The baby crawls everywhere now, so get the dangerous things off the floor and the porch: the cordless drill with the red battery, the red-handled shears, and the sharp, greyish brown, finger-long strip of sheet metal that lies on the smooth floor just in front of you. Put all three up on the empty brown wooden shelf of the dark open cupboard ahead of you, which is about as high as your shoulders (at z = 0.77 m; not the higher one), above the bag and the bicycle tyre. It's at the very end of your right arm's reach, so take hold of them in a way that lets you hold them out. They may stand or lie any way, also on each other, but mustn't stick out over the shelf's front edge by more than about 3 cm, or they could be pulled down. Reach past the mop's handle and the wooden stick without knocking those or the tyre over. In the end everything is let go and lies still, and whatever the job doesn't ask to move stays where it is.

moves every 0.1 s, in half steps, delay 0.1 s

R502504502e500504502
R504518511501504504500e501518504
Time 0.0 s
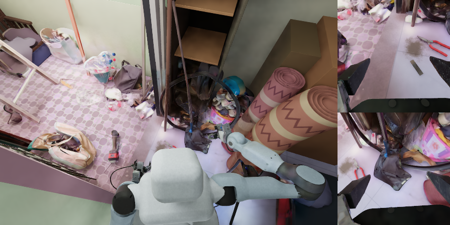C558 R580792382479581555594501535102e645694276 L448829342507558581599503490102e430753197

R508540520503510507500e504536511
R511564527504512509500e503554517
R509586528506514511500e502568521
R505608527504516513500e499580528
R494626521504514511500e491592537
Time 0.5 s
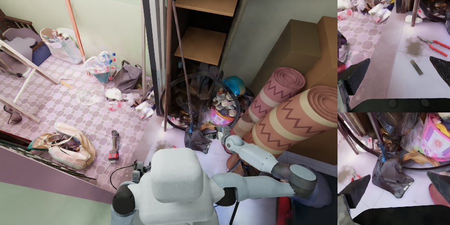C558 R580806388478577560596508526102e645705280 L448829342507558581599503490102e430753197

R481642513504510509500e483598544
R464658497503506507500e476600552
R445658489506500503500e464602560
R424652481508494502500e455600567
R406644472508488500500e444594571
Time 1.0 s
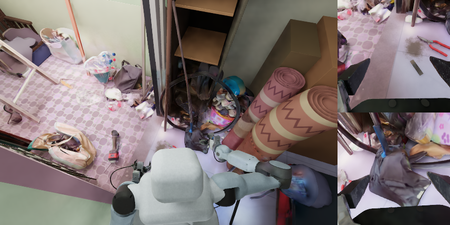C558 R567843392474568568596513523102e637732294 L448829342507558581599503490102e430753197

R397642456507480497500e435588573
R386608466515474499500e429576572
R386586468519470498500e425564571
R387570464519468498500e424554569
R392550467519466498500e425542563
